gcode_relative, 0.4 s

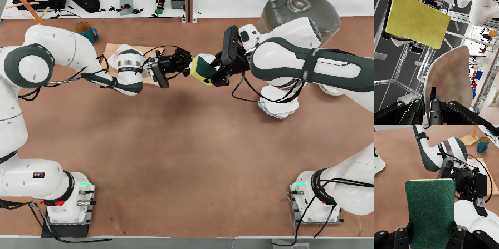R 363 -59 353, 12 70 -71, 99 -16 0, 54. L 468 -32 292, -15 -91 38, -38 -30 -87, 9. Camera -92 7 1032, 36 1 -93, 0 -100 -1

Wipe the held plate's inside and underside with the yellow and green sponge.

T1 G91 G1 X1.6 Y-1.5 Z-18.5 A0.0 B0.0 C0.0 S13.5
T2 G91 G1 X1.8 Y0.6 Z-0.1 A-0.3 B0.3 C0.2 S0.2
